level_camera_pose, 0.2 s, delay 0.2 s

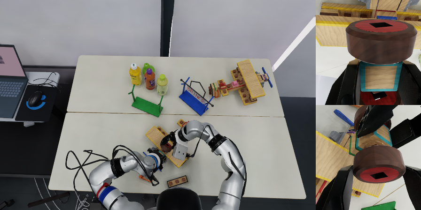R 27 871 238, -58 80 -16, -81 -55 18, 51. L 2 904 209, 36 81 46, -77 -2 64, 31. Camera 1048, -1 90 44, 100 2 0
R507718310442580484419445518051 L501726302536581546423498564031

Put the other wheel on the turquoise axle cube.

R507719310443581484418446518037 L501726302536581546423498564016
